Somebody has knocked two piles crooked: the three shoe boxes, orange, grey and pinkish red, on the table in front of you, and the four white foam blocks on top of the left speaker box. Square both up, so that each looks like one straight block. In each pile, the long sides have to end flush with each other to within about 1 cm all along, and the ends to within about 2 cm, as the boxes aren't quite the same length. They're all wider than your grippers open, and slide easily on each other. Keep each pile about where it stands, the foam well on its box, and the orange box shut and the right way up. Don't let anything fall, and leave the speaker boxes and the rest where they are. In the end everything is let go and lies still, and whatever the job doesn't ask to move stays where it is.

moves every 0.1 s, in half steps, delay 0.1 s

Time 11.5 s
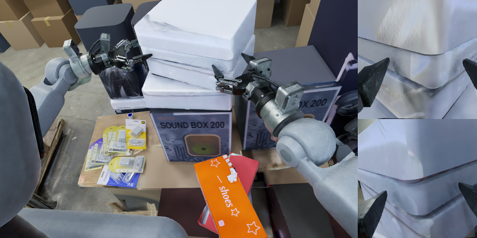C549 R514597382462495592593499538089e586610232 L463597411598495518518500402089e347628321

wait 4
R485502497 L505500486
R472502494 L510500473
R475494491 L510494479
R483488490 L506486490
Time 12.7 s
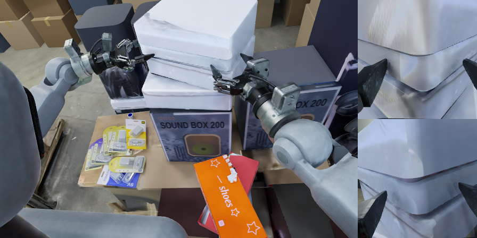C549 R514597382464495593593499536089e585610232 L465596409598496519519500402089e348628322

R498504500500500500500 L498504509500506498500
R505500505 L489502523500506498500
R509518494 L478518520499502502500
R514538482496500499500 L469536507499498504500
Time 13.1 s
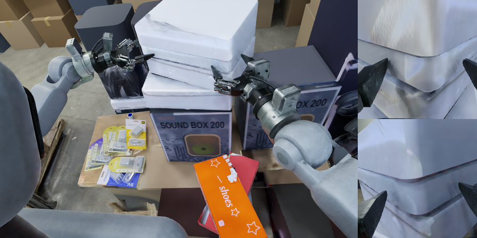C549 R514598381464495593593498536089e585611231 L464598411599495515515500401089e349627323

R511560485494502499500 L478556501499496506500
R503564495496500499500 L492572500497498507500
R493562506494498499500 L508564498e510524491
R495556515494500499500 L515552501499500504500e516524496
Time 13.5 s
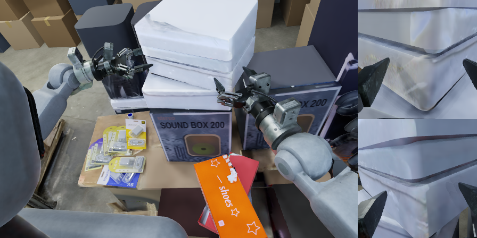C549 R515611380464499593593500536089e584613229 L462611411599500517517500401089e347630320

R478528509 L519526483
R461510501 L517504467
R468488495500496498500 L508490471500498500500
R478478495501492498500e499504502 L504482474500500498500
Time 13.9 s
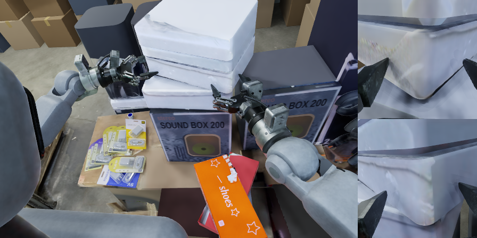C549 R512614382465502594594499535089e585611232 L463613409598501520520500402089e346633317

R485480495502484500500e497506497 L500484465500494498500
R487486497502478501500 L497490453500486498500
R496492501502474501500 L497492435501482498500
R499494504502472500500 L497492427501480498500
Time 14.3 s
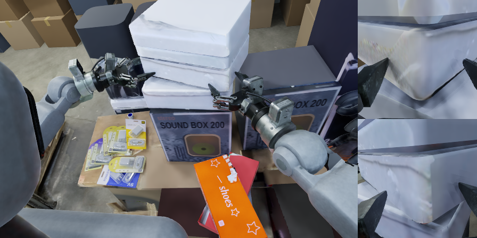C549 R510613381452501588588500548089e586610233 L459612406594501533533500406089e340634309

R500494508501472498500 L501494424500482500500
R498492509502472500500 L502492428500482500500
R496494507502478500500 L506494439501486498500e481516447
R496496507502484500500 L510498446501492498500e491516461
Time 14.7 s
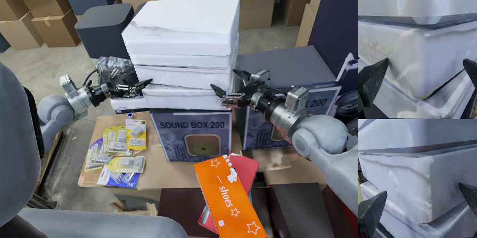C549 R511613384437501578578500563089e587606238 L456612397587501550550500413089e332636296

R492500500502490500500 L510502465
R491502498 L513506476
R496500499 L498504499500506500500
R505498505502500501500 L482502512500508500500
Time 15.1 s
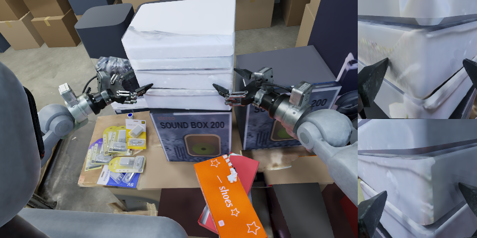C549 R512614385435501576576499565089e587607240 L456613395587501549549500413089e331637293

R503494503 L484500512
R502496501 L490500509
hold
hold
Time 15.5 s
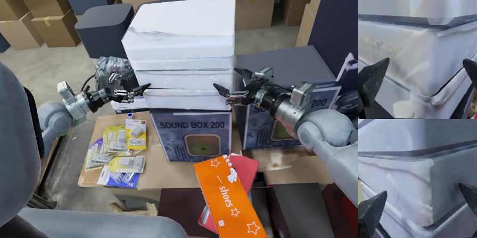C549 R513613385435500576576499565089e588606239 L454613396588501548548500412089e330635292

hold
R509498494 L490500494
R520498489 L483500490
R524524478495492495500 L472522478497498505500
R526546469491486490500 L467544465496496509500
R532566462491482486500 L467570448495494514500
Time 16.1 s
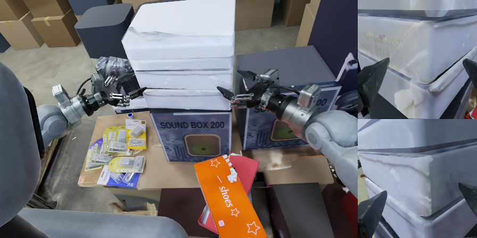C549 R516618379429505571571498571089e588601238 L448619391587505550550501413089e325631286

R533578455490478484500 L470584433494496518500
R535584455488476484500 L488590423492498520500
R532582453490476484500 L500588420492500520500e476470448
R528582454492476481500e498524509 L517586414492504518500e487486460
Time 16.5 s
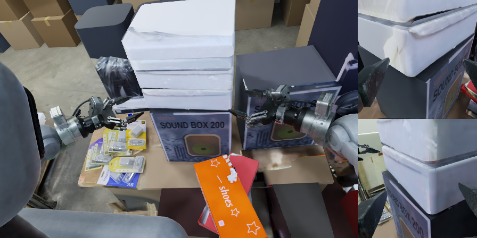C549 R521633369420516557557496582089e589599239 L445635378584518551551504414089e319625276

R525578457492474481500e494552510 L524584418492504518500
R521570460494474485500 L536582418492504518500
R522568462496474484500 L542582416492506518500
R520572461496474484500 L550576414493508516500
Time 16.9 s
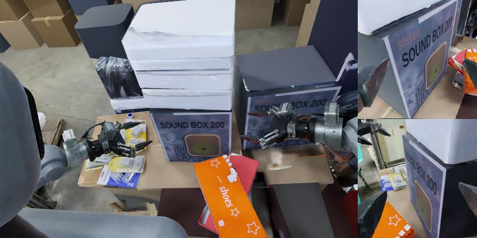C549 R525650358413531538538494592089e588607241 L451652362582532547548507412089e318625271

R518570463498474484500 L553574418493508516500
R516572461498472484500 L555572417491510516500
R516572461500472484500 L555570419493510516500
R513572460500472484500 L558568421495508515500e535558502
